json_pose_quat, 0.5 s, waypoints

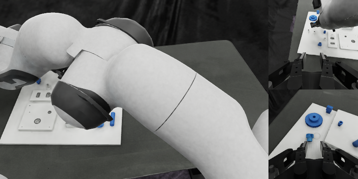R 619 89 41, 15 -67 -73, -96 -27 5, 32. L 674 361 176, -7 -71 -70, -100 9 0, 33. Camera -120 -5 707, 67 -13 -73, -18 -98 1
{"right": {"position": [0.619, 0.089, 0.041], "rotation": [0.240, 0.747, -0.555, 0.278], "gripper": 0.032}, "left": {"position": [0.674, 0.361, 0.176], "rotation": [0.285, 0.624, -0.680, 0.259], "gripper": 0.033}}

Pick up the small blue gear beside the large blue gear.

{"right": {"position": [0.629, 0.091, 0.051], "rotation": [0.231, 0.736, -0.558, 0.305], "gripper": 0.031}, "left": {"position": [0.673, 0.361, 0.176], "rotation": [0.285, 0.626, -0.678, 0.259]}}
